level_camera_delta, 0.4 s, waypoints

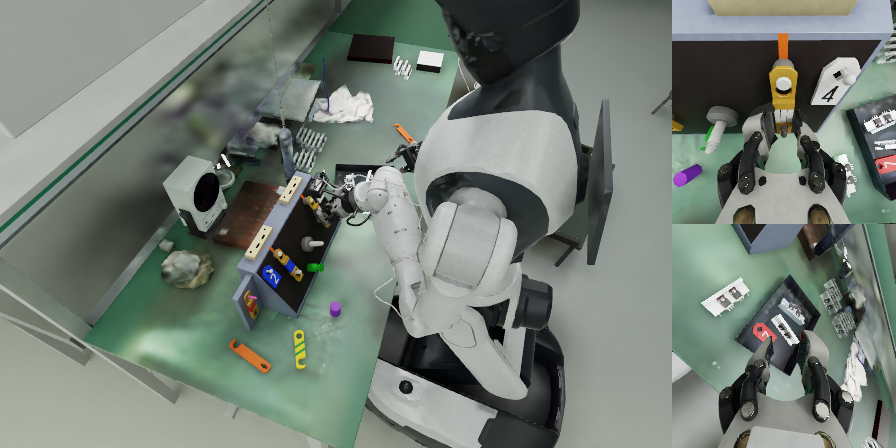R 184 867 924, -82 57 -8, -45 -55 70, 35. L -43 861 719, -68 69 26, 34 -3 94, 23. Camera 995, 0 79 62, 100 0 0

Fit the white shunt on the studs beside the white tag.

R500500500500500500501 L501501500500500500511
